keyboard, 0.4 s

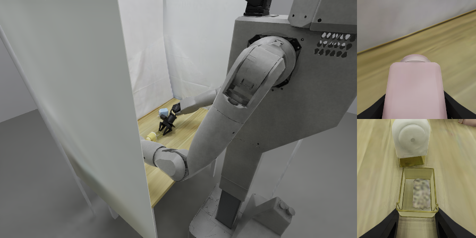R -121 804 998, -54 54 -65, -77 0 64, 43. L -384 777 895, -35 57 75, 90 -1 43, 54. Base. Head 0 64. Camera 826, 0 57 83, 100 0 0

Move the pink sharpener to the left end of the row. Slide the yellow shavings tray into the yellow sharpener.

R> x11 L> a1 r1 x11
